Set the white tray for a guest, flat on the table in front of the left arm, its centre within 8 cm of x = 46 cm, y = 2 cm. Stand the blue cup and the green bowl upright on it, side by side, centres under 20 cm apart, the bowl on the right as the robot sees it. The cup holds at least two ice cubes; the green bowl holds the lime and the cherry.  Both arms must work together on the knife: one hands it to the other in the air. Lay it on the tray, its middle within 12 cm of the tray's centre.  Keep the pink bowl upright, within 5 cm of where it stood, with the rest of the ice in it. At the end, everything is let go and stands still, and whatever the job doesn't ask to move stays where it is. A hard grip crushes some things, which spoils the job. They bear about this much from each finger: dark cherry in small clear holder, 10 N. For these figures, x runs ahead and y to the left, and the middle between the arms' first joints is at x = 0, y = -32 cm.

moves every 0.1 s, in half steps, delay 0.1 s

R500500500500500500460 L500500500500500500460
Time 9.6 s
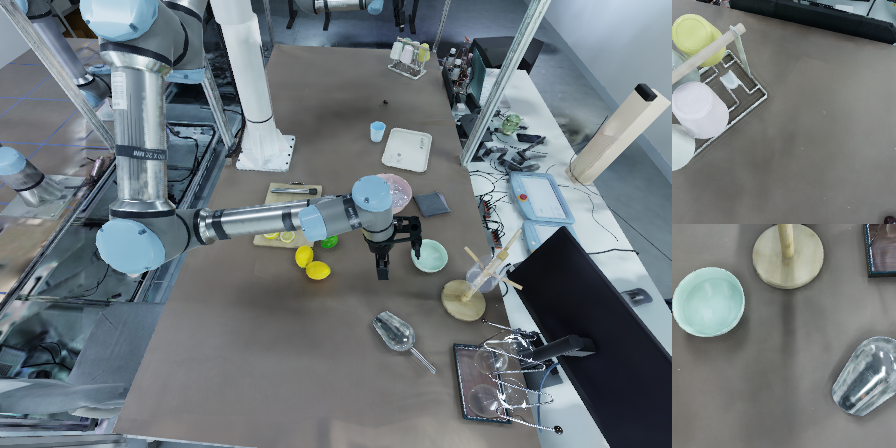C555 R536686349523597502494503400087 L589677712519598495513493401088

R500500500500500500460 L500500500500500500460
R500500500500500500460 L500500500500500500460
hold
R500500500500500500467 L500500500500500500460
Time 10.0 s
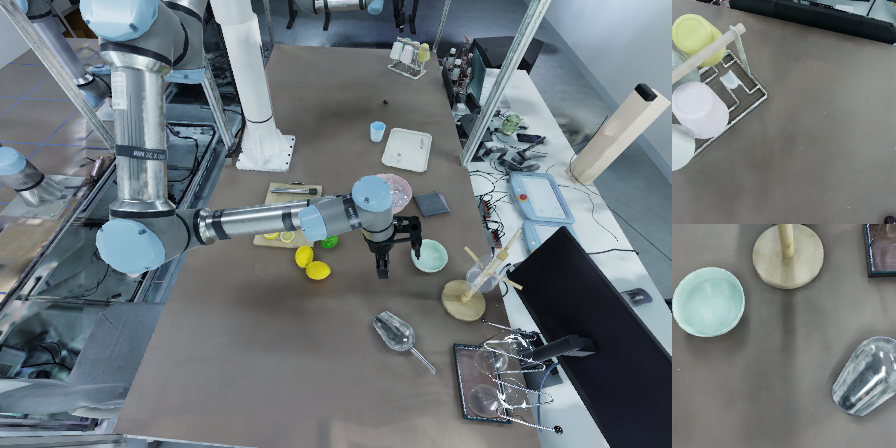C555 R536686349523597502494503400069 L589677712519598495513493401069

R500500500500500500481 L500500500500500500468
R500500500500500500495 L500500500500500500482
L500500500500500500482
L500500500500500500490
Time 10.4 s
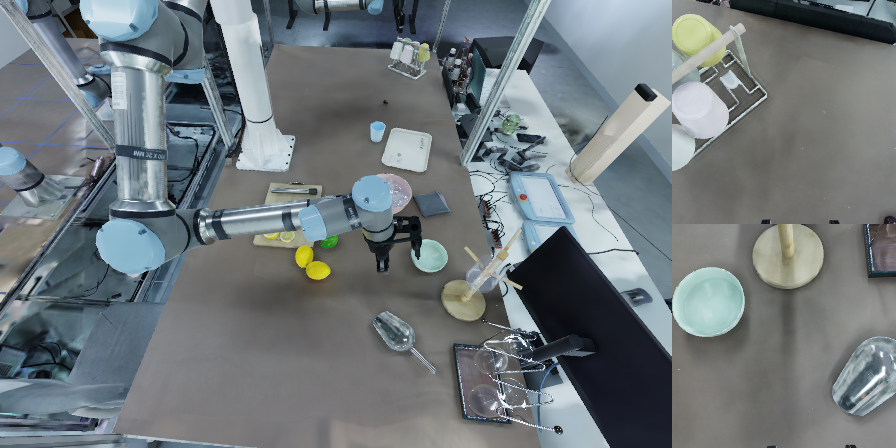C555 R536686349523597502494503400044 L589677712519598495513493401036

hold
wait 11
R510504523500500502500
R530518586501500508500
R551538679499500514500
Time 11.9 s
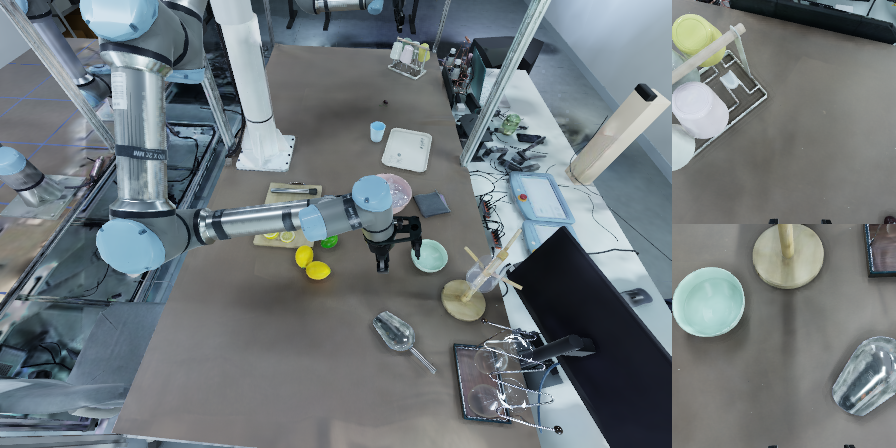C555 R536686350522597502494503400043 L589677712519598495513493401030

R561560786498502522500
R550554753497502520500
R532542696499500514500
R514552746499500516500
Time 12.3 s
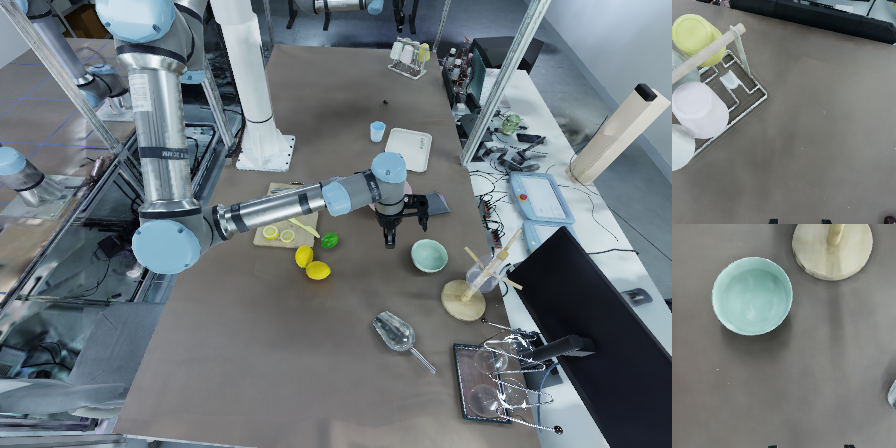C555 R543692375515599501493502400043 L589677712519598495513493401030

R490564810499500520500
R488556770499500518500
R485542708499500514500
R462544727499502514500
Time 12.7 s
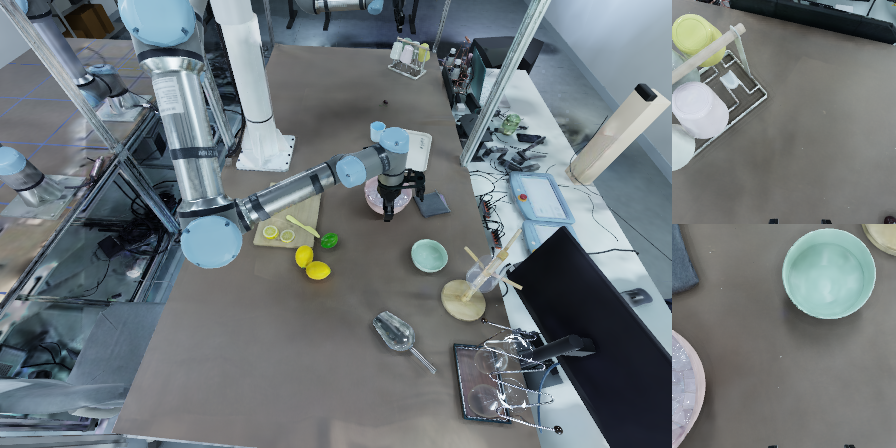C555 R544698405508600501493501400043 L589677712519598495513493401030

R445542737499502514500
R452534698499502512500
R452528670499500510500
R466518611498500506500
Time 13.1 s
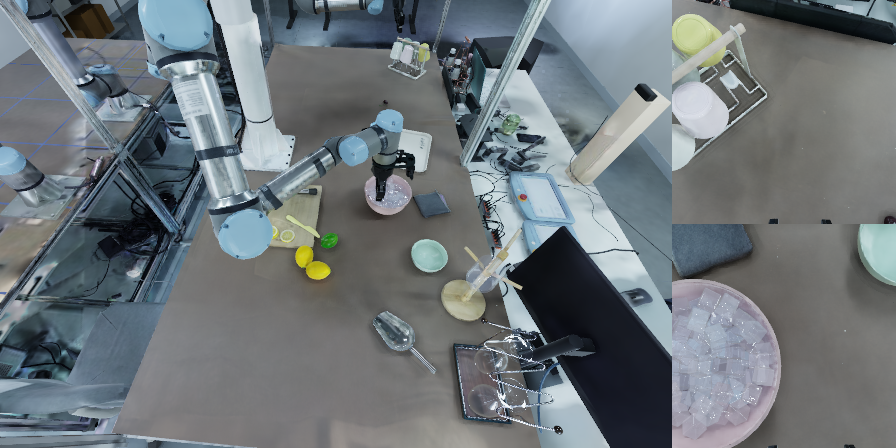C555 R539703431502600500492500400043 L589677712519598495513493401030

R477510568
R487504537
R493502519
R497500510
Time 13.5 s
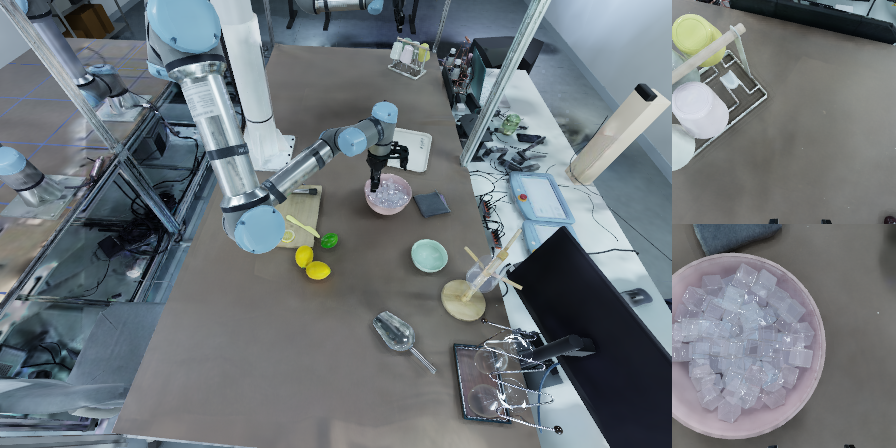C555 R536705441500600500492500400043 L589677712519598495513493401030

R498500506
hold
hold
hold
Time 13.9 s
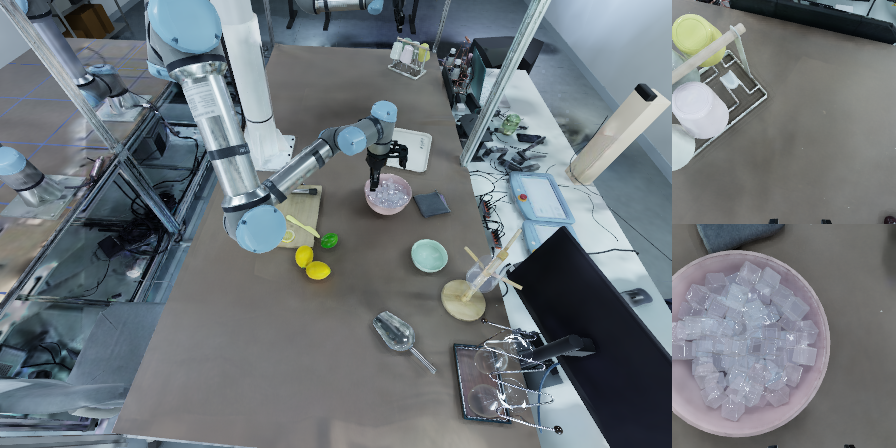C555 R536705442500600500492500400043 L589677712519598495513493401030

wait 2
R508526529
R519578593
R521604627
R518594615
R510568583
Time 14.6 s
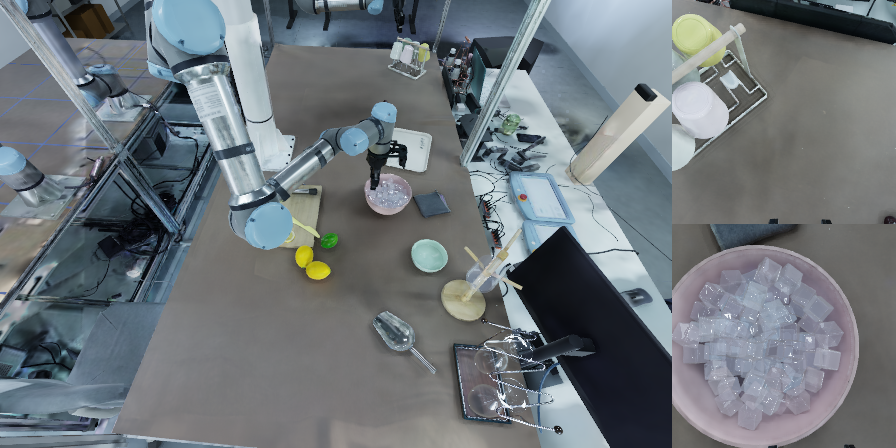C555 R537711450500600500492500400043 L589677712519598495513493401030

R505540548
R502520524
R501510510
R500504504
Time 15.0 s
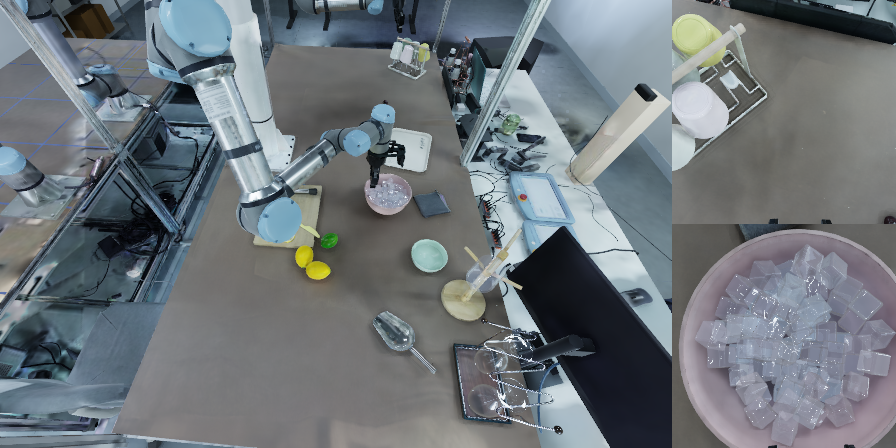C555 R538718458500600500492500400043 L589677712519598495513493401030

hold
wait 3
R502500498500498500500
R504504500500490500500
R508510501498478500500
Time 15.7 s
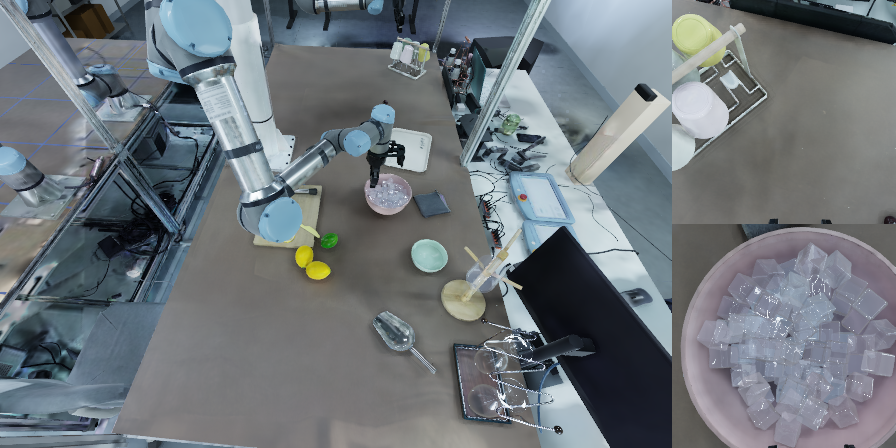C555 R538718458500600500493500400043 L589677712519598495513493401030

R512516501496462500500
R518522505492448503500
R521528507490436503500
R523532506488426505500
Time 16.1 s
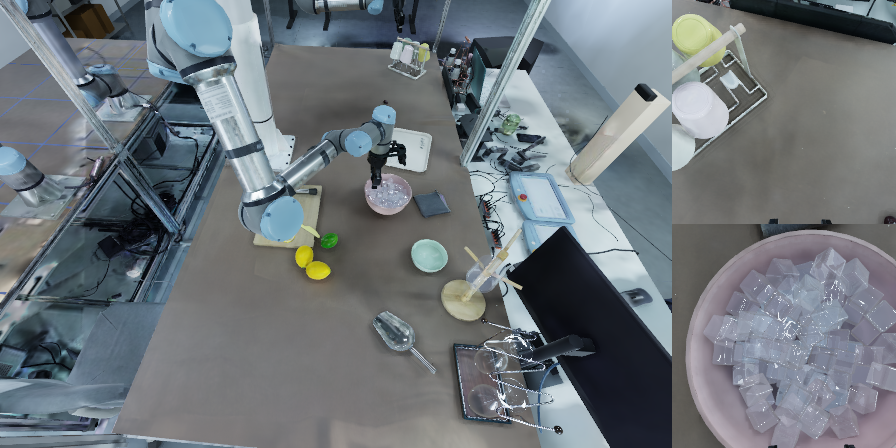C555 R540720458500600498506498400043 L589677712519598495513493401030

R525536508488418505500
R525536508488414507500
R525536508488414507500
R525534508489416509500
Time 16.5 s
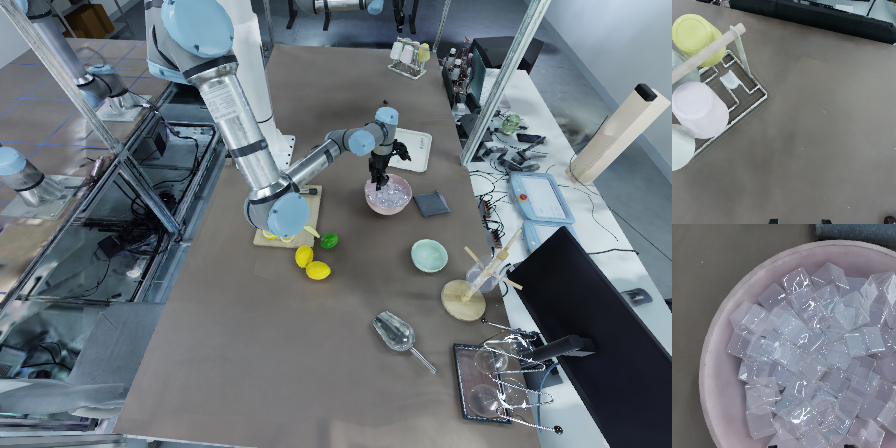C555 R543724459499600493538494408043 L589677712519598495513493401030

R523532508489420509500
R519528507491430509500
R515524507491442509500
R510518505494456506500
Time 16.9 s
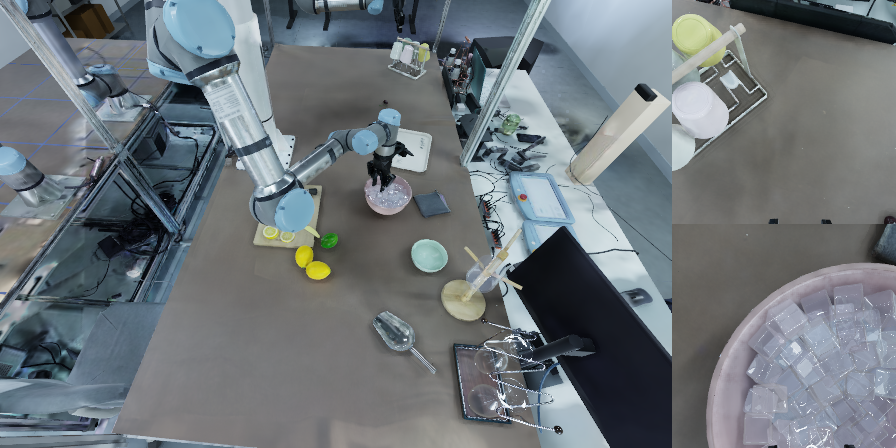C555 R545728460499599489566492426043 L589677712519598495513493401030

R506512504496472504500
R504506502498484502500
R502504502498492502500
hold
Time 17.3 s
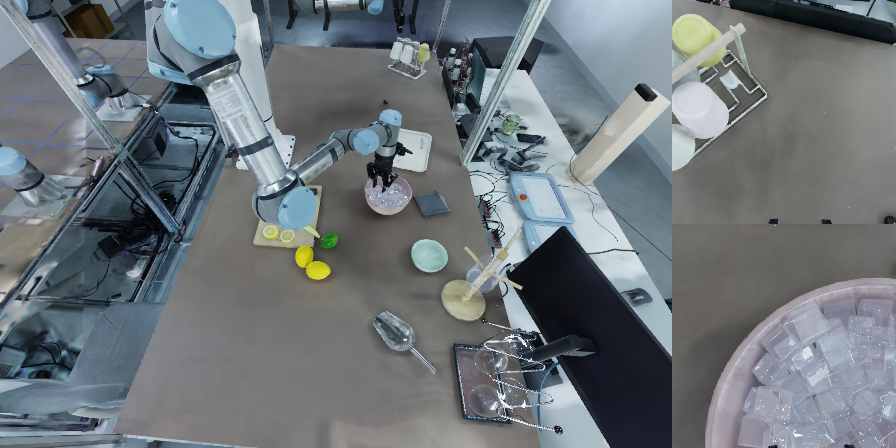C555 R546729460499599487576492436043 L589677712519598495513493401030

hold
hold
hold
hold
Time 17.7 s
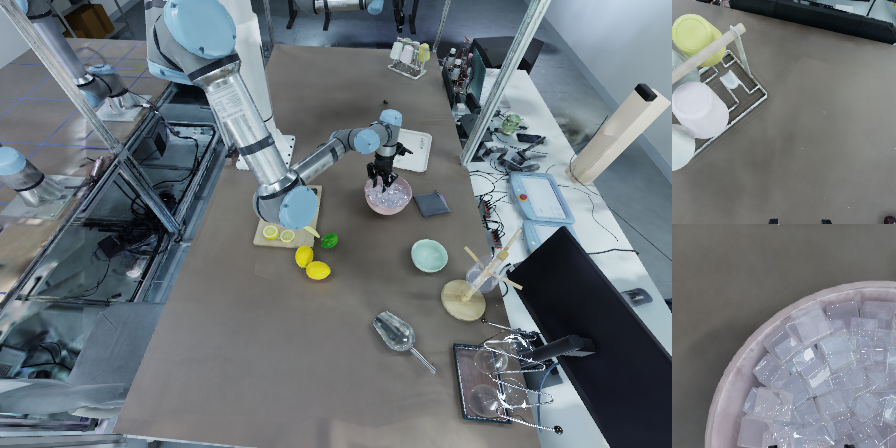C555 R547729461498599486577492437043 L589677712519598495513493401030

hold
hold
R500500500500500498487
R500502500500500498487
R500504500500500498487
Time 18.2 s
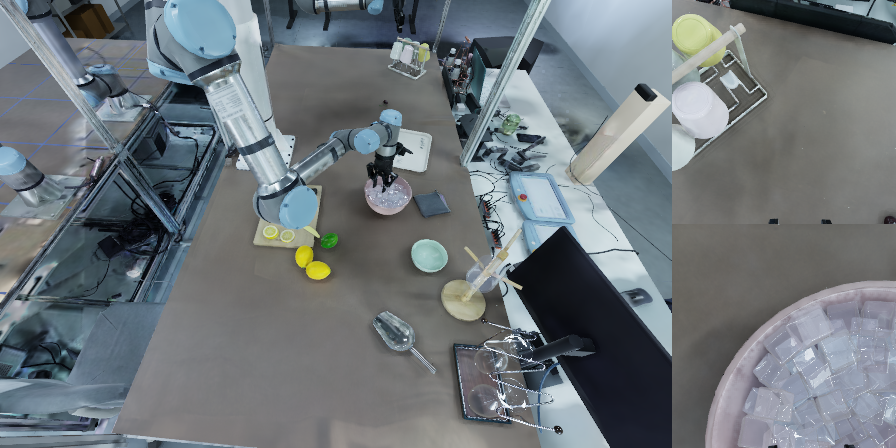C555 R547729461498599486577492437043 L589677712519598495513493401030

R498504498
R498506498
R498508498
R500508498
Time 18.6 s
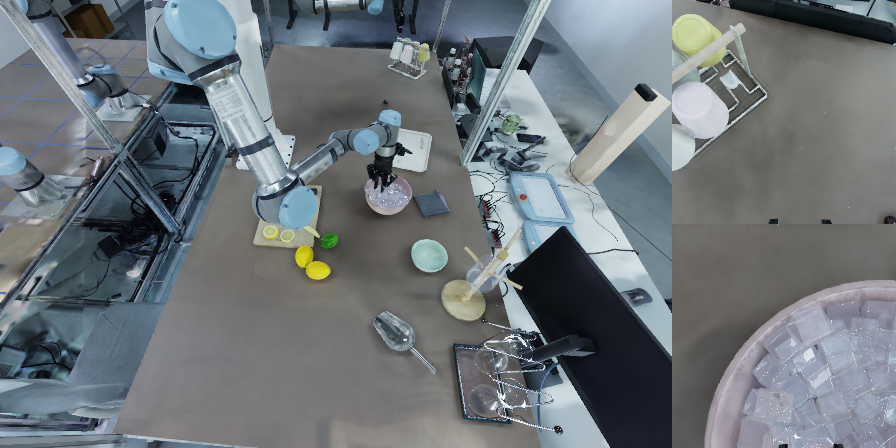C555 R547730461499599486577492437030 L589677712519598495513493401030

R500508498
R500508498
R500508498
R500508498
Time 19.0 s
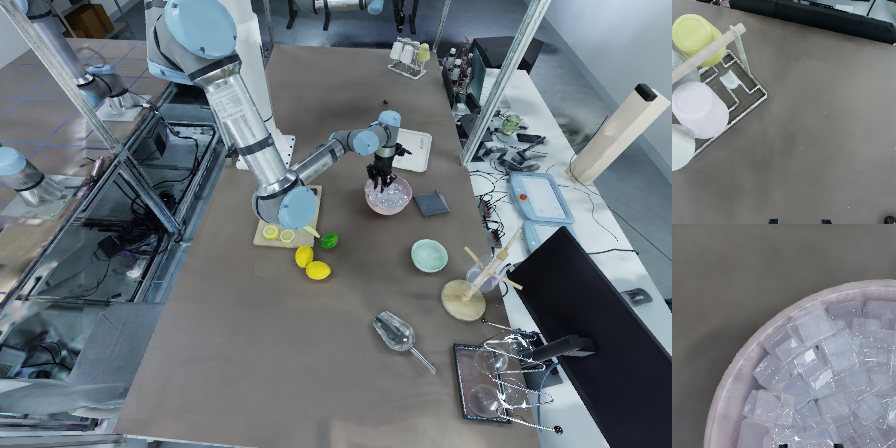C555 R546731461499599486577491437030 L589677712519598495513493401030

R500508496
R500510496
R500510496
R500510496
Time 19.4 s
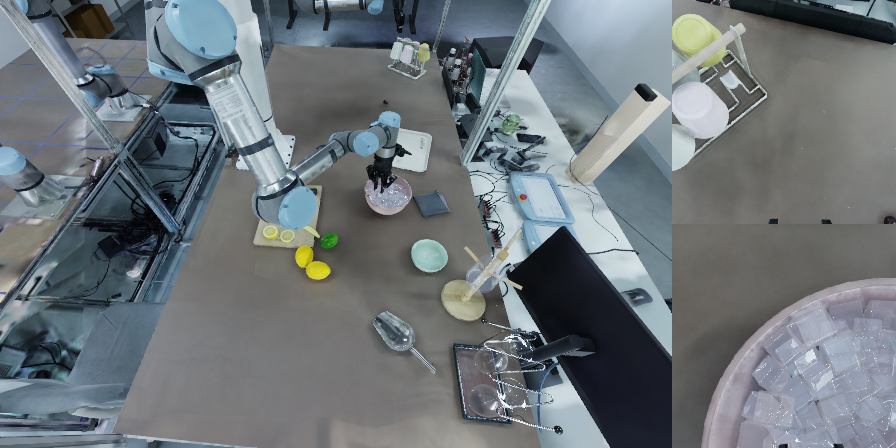C555 R546731461499599486577491437030 L589677712519598495513493401030

R500508496
R500508498
R500508498
R500510498
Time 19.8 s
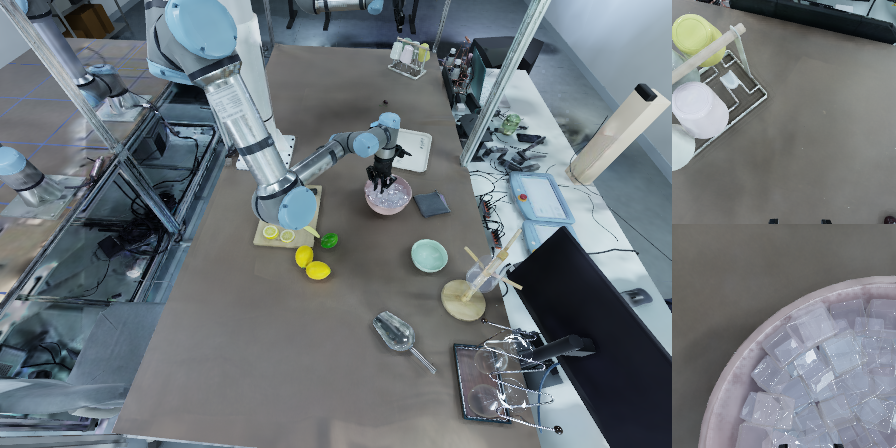C555 R546732460499599486577491437030 L589677712519598495513493401030

R500510496
R500510496
R500510496
R500508496
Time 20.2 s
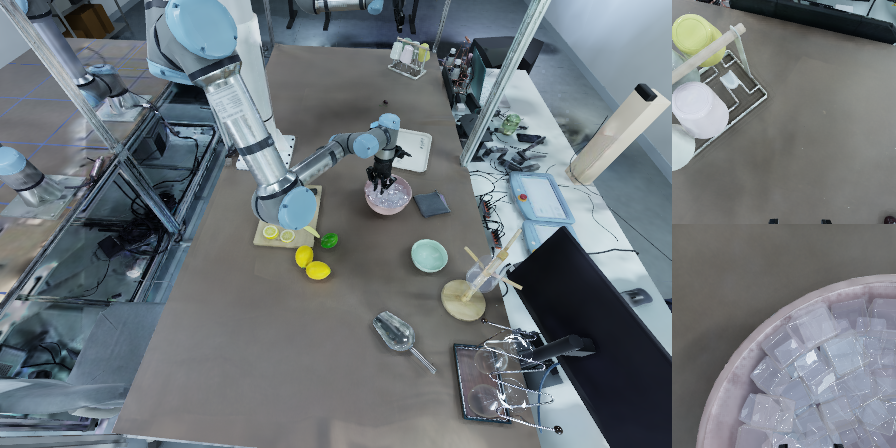C555 R547733460499599486577491437030 L589677712519598495513493401030

R500506498
R500504498
R498504498
hold
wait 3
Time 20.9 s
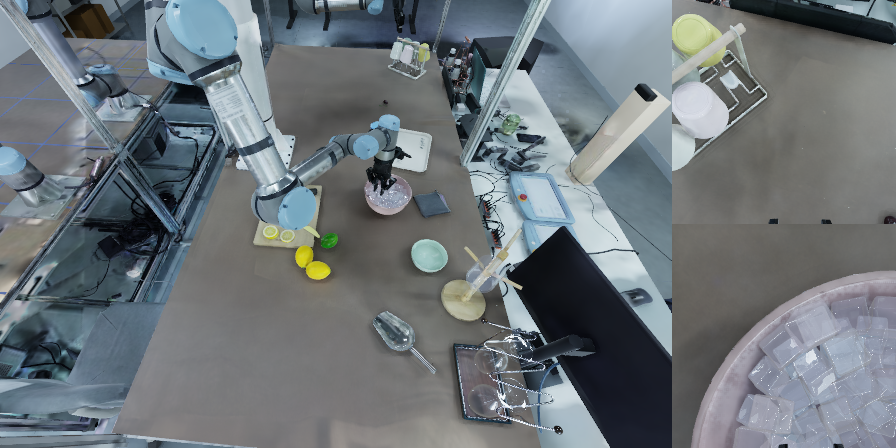C555 R546734460499599486577491437030 L589677712519598495513493401030

R500500500500500502469
R500500500500500502469
R500498500500500502469
hold
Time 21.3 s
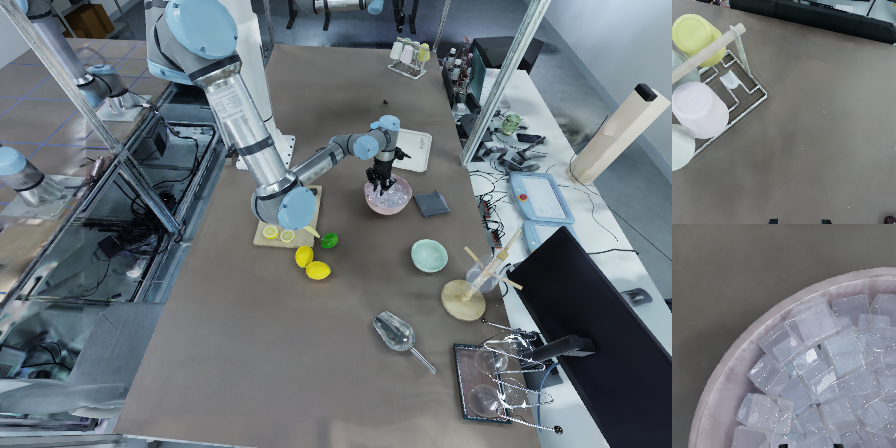C555 R546735460499599486577492437025 L589677712519598495513493401030

R504496502500500500479
R504496502500500498479
R504498500500500498479
hold
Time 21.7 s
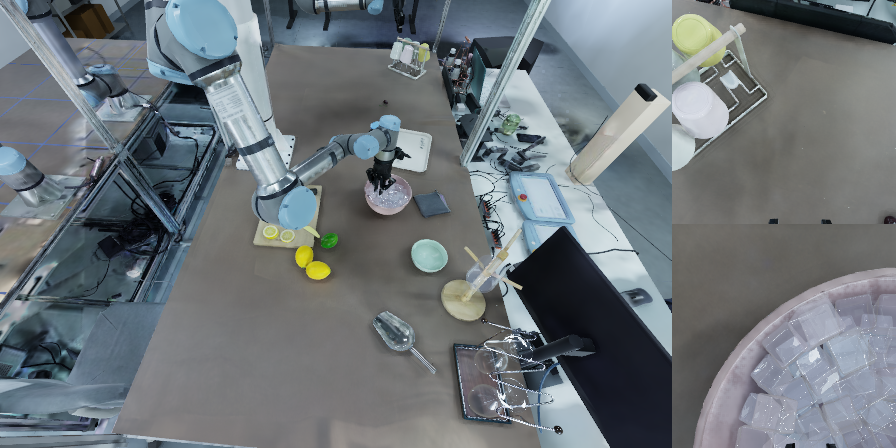C555 R546734460498599486577492437020 L589677712519598495513493401030

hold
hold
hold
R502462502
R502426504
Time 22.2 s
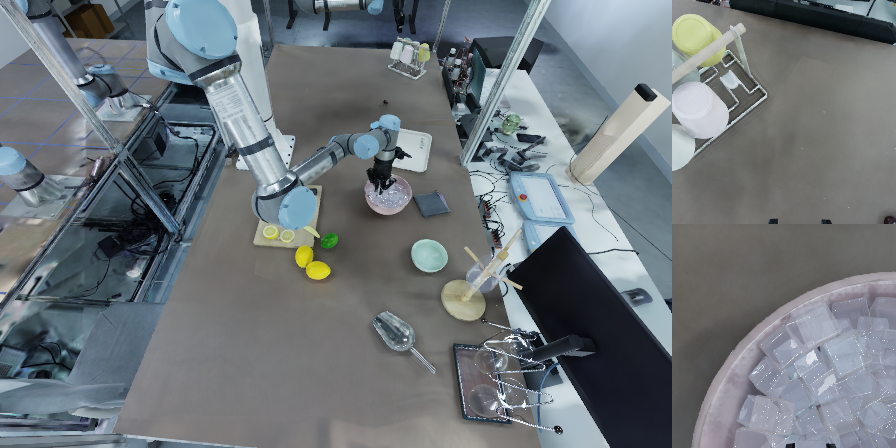C555 R547734460499599486577492437020 L589677712519598495513493401030

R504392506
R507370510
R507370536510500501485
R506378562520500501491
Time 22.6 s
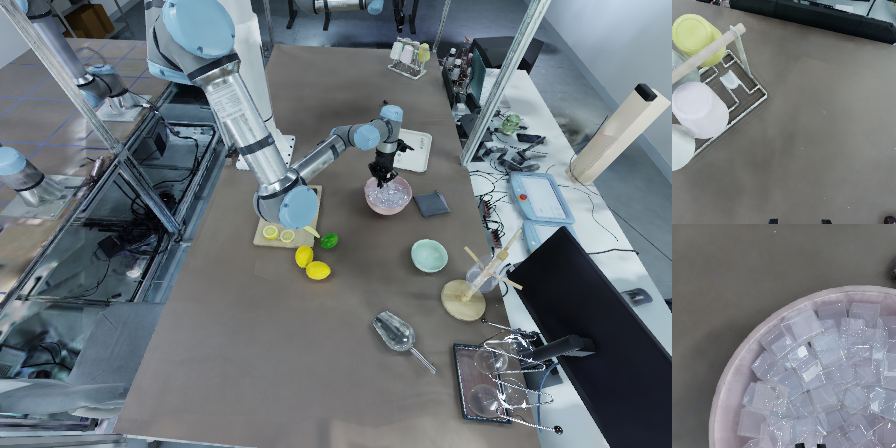C555 R547723461499599486577491437005 L589677712519598495513493401030

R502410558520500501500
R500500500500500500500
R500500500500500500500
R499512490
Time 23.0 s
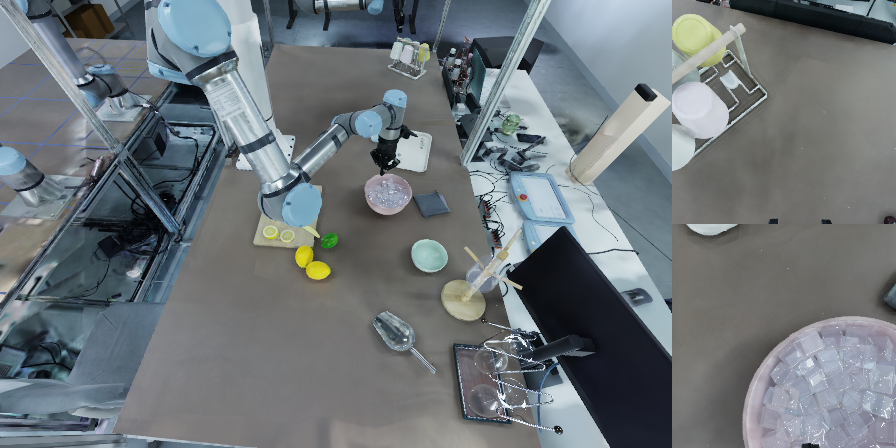C555 R548713465499600491577495437000 L589677712519598495513493401030

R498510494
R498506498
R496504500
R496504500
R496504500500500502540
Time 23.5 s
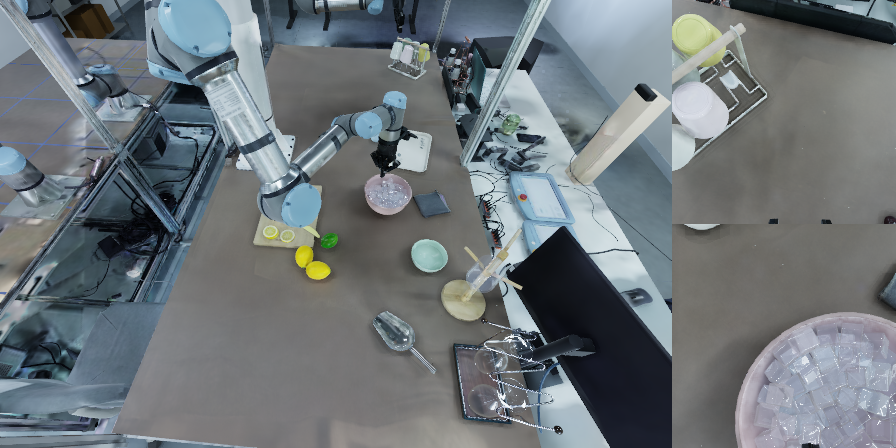C555 R548714464500600490577494437000 L589677712519598495513493401030

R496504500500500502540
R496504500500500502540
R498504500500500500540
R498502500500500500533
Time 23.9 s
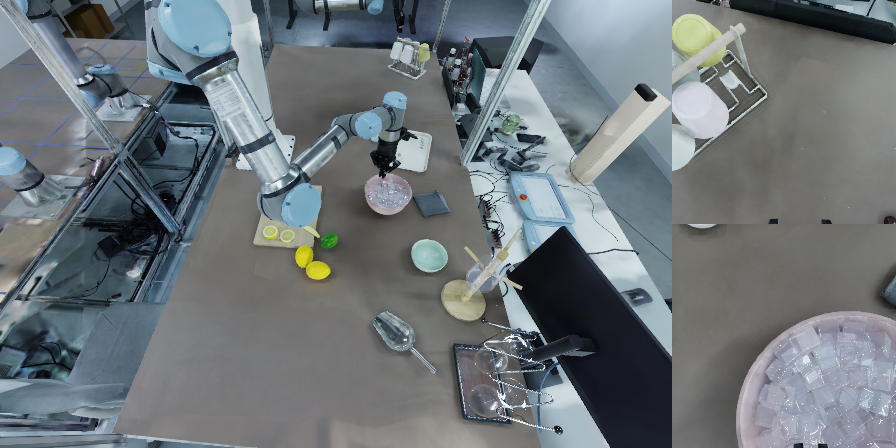C555 R548714464499600490577494437017 L589677712519598495513493401030

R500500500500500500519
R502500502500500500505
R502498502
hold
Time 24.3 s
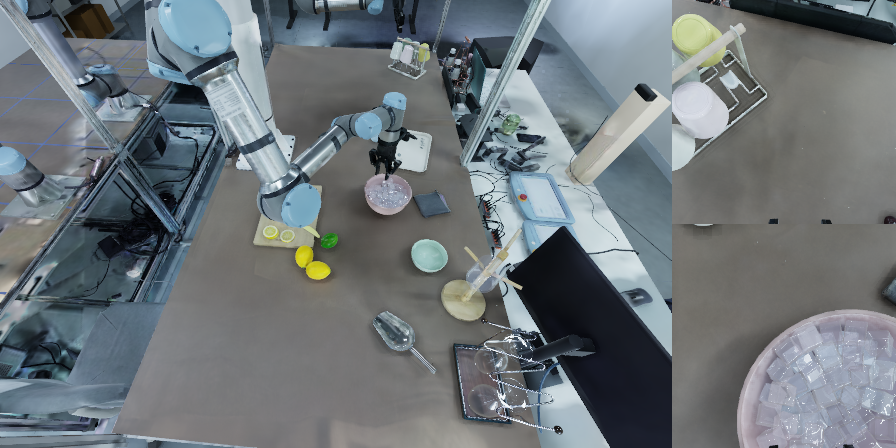C555 R548714464499600490577495437042 L589677712519598495513493401030

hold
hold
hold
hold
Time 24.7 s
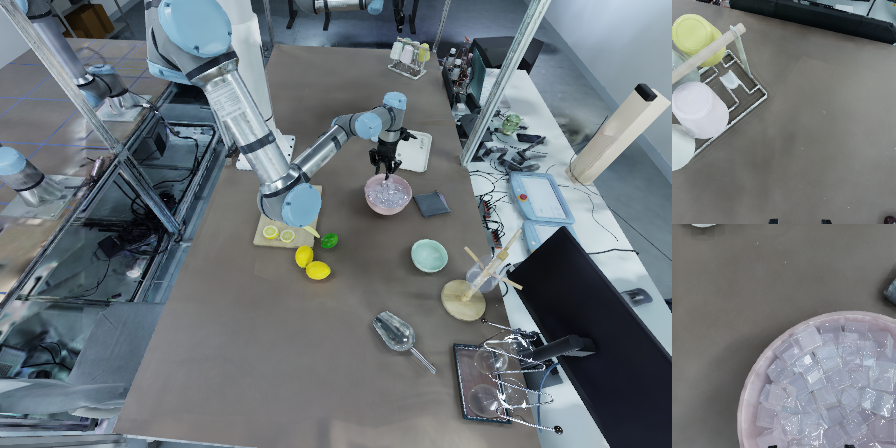C555 R548714465499600490577495437043 L589677712519598495513493401030

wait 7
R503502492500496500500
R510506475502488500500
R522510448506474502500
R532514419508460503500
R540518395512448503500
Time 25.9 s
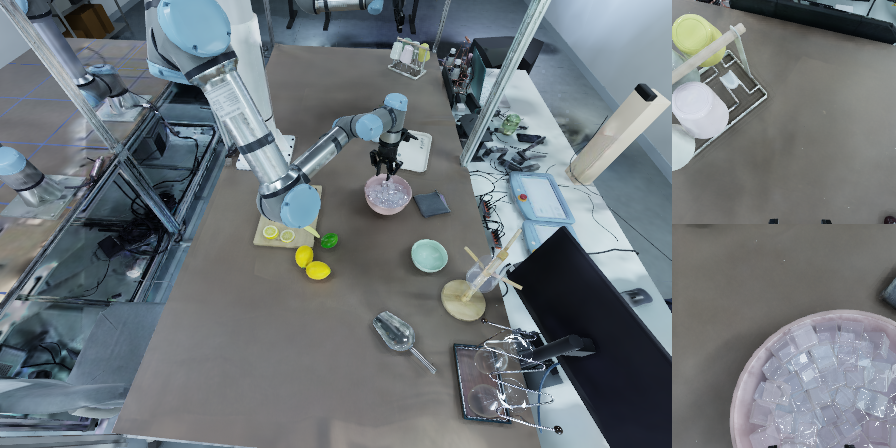C555 R549715462499600491580495440043 L589677712519598495513493401030

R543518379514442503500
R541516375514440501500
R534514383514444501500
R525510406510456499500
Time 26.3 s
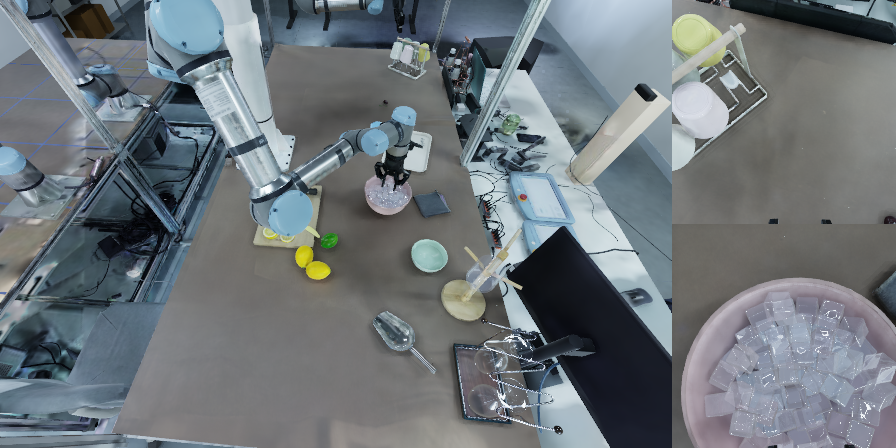C555 R554716449499600496592499460043 L589677712519598495513493401030

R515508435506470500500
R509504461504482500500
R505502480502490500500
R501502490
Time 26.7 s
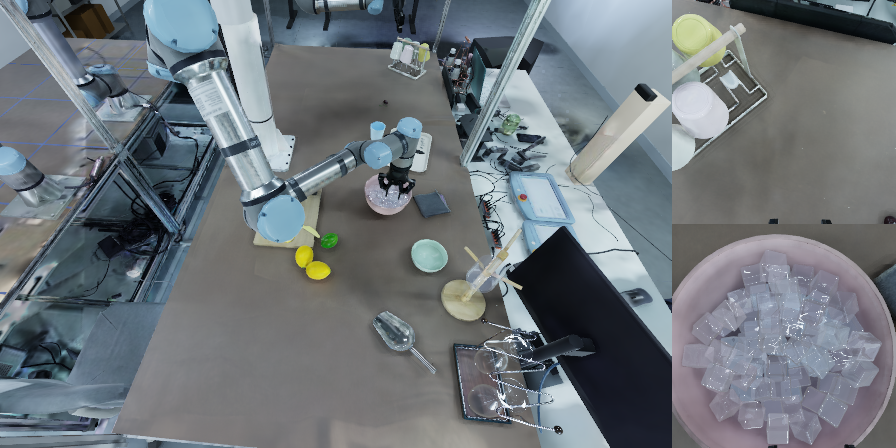C555 R557717440500600500596500474043 L589677712519598495513493401030

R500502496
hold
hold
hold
